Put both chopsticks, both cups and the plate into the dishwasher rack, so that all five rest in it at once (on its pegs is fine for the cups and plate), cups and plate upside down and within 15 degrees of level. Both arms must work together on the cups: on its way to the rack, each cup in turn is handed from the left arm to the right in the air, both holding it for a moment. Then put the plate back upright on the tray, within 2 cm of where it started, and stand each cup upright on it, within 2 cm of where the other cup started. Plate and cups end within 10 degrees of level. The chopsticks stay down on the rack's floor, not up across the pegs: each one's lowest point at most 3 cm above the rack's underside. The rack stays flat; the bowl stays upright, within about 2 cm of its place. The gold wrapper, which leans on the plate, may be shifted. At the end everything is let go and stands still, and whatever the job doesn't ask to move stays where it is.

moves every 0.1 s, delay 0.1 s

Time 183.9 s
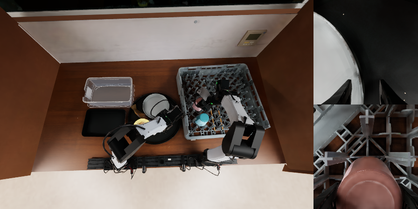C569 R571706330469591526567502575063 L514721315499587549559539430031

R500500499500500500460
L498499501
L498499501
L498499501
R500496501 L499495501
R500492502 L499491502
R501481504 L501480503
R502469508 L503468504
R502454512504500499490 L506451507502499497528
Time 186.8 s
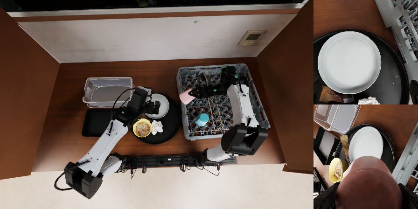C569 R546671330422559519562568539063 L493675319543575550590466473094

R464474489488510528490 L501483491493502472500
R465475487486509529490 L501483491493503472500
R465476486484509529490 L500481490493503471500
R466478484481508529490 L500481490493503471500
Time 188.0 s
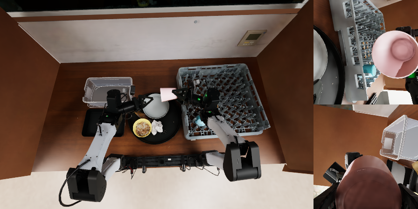C569 R517660325406502534505600508063 L490667319586530541538408488094

R485500504488506506490 L498487488491503482500
R487500505493505503490 L497487490494502484500
R488498504497504502490 L496489491494502486500
R489497503499503501490 L496492491492502488500
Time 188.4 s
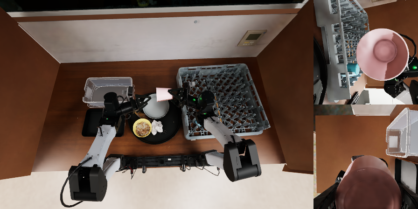C569 R513661325407501536501600498063 L490664318591517539522403493094

R491496503 L497492493494502490500
R490496503 L496493493494501488500
R490495503 L495494494493501486500
R492494502 L495498495490501488500
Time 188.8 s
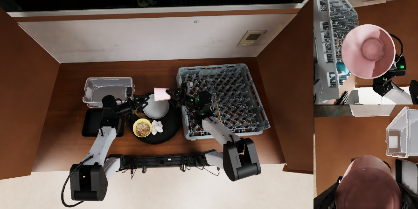C569 R510662325407502537501600496063 L490661317592506538510401491094

R495492503 L495501495488501491500
R496492503 L495499496491501492500
R496492503 L496497497495500495500
R496492502 L497500498495500497500
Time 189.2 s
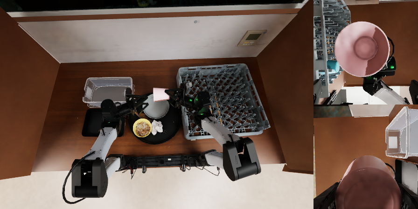C569 R509662325407502538501600496063 L489661316593501537502400500094

R497492502 L497499498
R497492502 L497499498
R497492502 L497499498
R497492502 L497499498
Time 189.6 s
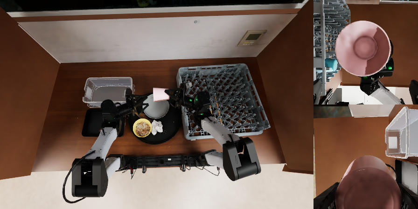C569 R509662325407502538501600496063 L489661316593501537500400503094

R497492502 L497499498
R497492502 L497498498
R497492502 L498497498
R498492502 L499497499
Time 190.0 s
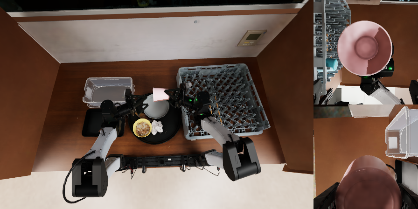C569 R509662325408502538501600496063 L488662316593501537500400503094

R499492502 L499497499
R499492502 L499497499
R499492502 L499497499
R499493501 L500497499
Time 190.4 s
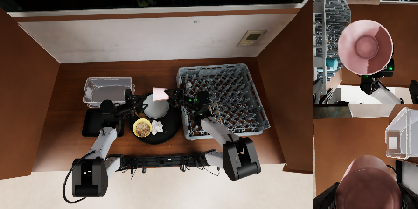C569 R509662326408502538500600496063 L488662316593501537500400503094

R499495501 L500497499
R500497500 L500497499
R500497500 L500497499
R500498500 L500497499
R500498500 L500497499
R500498500 L500498499
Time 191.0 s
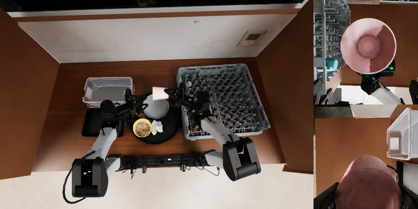C569 R509661326408501538500600497063 L488661316593501537500400503094

R500498500
R500498500
R500498500
R500498500
R500498500
hold
L503499501
L506499501
L514498503
R500500500 L521497505
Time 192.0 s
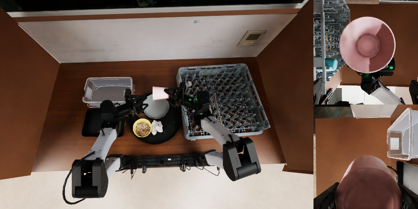C569 R509661326408501538500600498063 L490661315593501536500400502094

L526496511
L526496518
L517495519500497500500
L512491524502496499500
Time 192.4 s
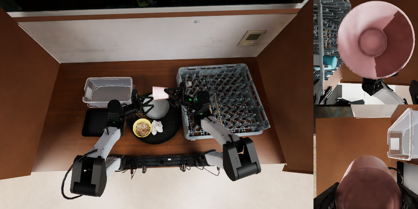C569 R509661326408501538500600498063 L498663316594503534501400504094

L509489526503497499500
L510491527
L508492524
L506491521
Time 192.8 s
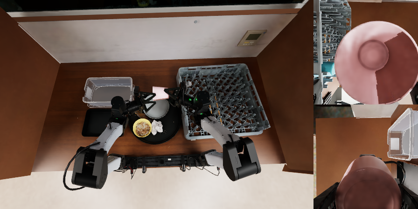C569 R509661326408501538500600498063 L500663322593502536501400504094

L505491519
L505491518
L505491517
L504492516
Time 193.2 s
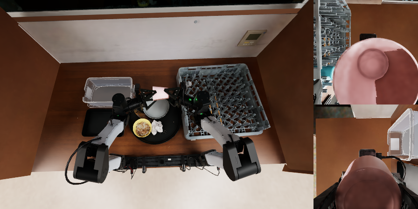C569 R509661326408501539500600498063 L500663325593502536501400504094

L504492516
L504492514
L503492512
L503492510
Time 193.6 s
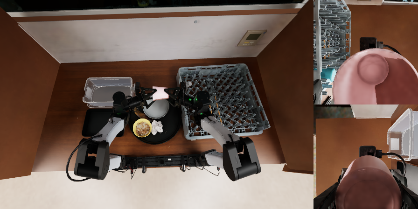C569 R509661326408501539500600498063 L500663326593502536501400504094

L503492510
L503492510
L503492510
L503492509
L503492509
L503494507
L503495506
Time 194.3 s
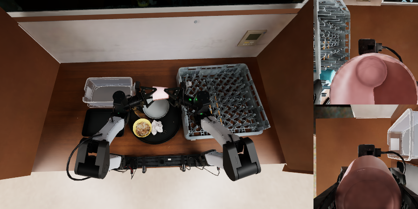C569 R509661326408501539500600498063 L500662327593502536501400503094

L503495506
L503494505
L503494505
L502495504
L502497504
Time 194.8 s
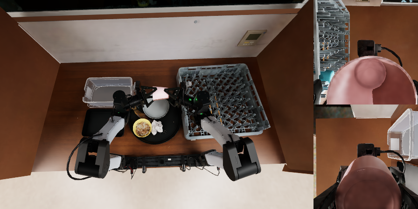C569 R509661326408501539500600498063 L501662328593502536501400503094

L502497504
L502497503
L502496503
L502496503
L502496503
L502496503
L502496503
L501498502
L501499502
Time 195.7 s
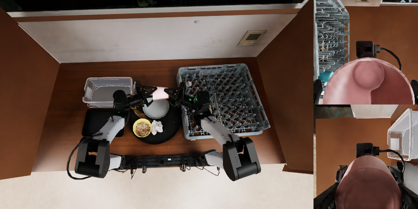C569 R509661326408501539500600498063 L501661328593501537500400502094

L501499502
L501499502
L501499502
L501499502
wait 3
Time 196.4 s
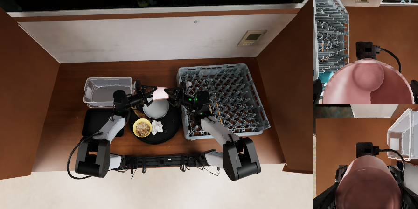C569 R509661326408501539500600498063 L501661329593501537500400502094

L500500500500500500460
L500500500500500500460
L500500500500500500460
L500500500500500500460
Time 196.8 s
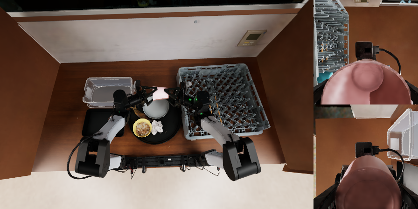C569 R509661326408501539500600498063 L501661329593501537500400502075

L500500500500500500460
hold
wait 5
R500500499500500500522
R500500499500500500522
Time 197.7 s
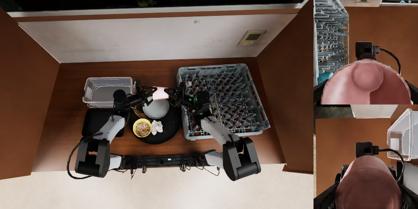C569 R509661326408501539500600498065 L501661329593501537500400502075

R500500499500500500518
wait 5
R504501500
R509501500
R521501500
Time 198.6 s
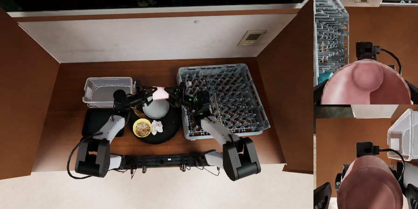C569 R509660326408501538500600498083 L501661329593501537500400502075

R531501500
R538503497501498496500 L499500499
R538504493502495493500 L497500499
R533503488508492488500 L494500499500500501490
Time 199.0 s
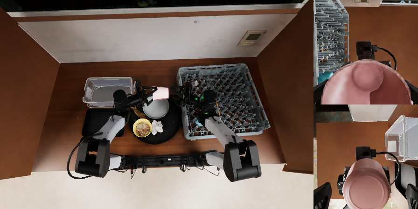C569 R520663327409506540503600492083 L501661329593501537500400502075

R528496487515489485500 L491501499501501502490
R525488487524486483500 L492502499503503505490
R524484489530485481500 L492500499507506508490
R524485490534484480500 L497499498512509513490
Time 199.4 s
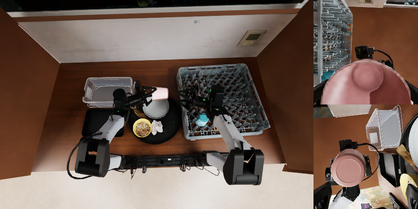C569 R529668321407524530520597484083 L500664330593507536504400507075

R524488494537483479500 L500498498517512516490
R525494498538483478500 L503497498522514517490
R526499500537483478500 L503497499525516518490
R528502501534484477500 L504502500525516518490
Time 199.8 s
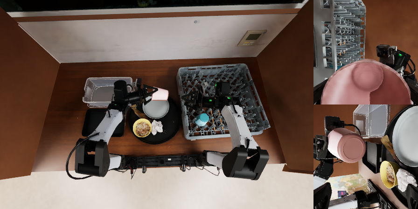C569 R536667316409537520539592505083 L500665330594523526523403502075

R529505501530485476500 L506503501526517518490
R529507499527485475500 L506503503526517517490
R530508498524486475500 L507504504526517518490
R531510497521487476500 L506506504525517518490
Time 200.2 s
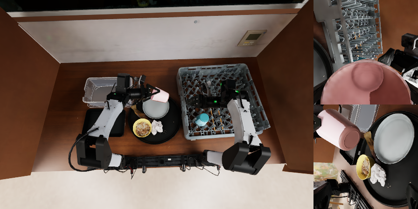C569 R544668314417553517556577531083 L502667330591538515540410484075

R532510496518487476500 L506507505523517518490
R531509494516487476500 L506508506522516518490
R531508494516488476500 L505509506521516519490
R532507493516488476500 L505510505519515519490
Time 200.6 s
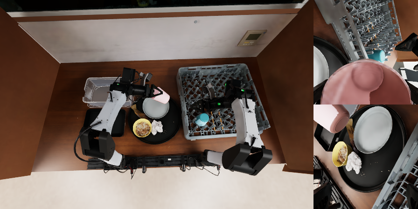C569 R552672312429568516566557548083 L504669330584554507552423463075

R532505490515488475500 L504511505518515519490
R531504489514488475500 L504512505517515519490
R531504489514489476500 L503513505516515519490
R532506488512489476500 L503513506515515520490
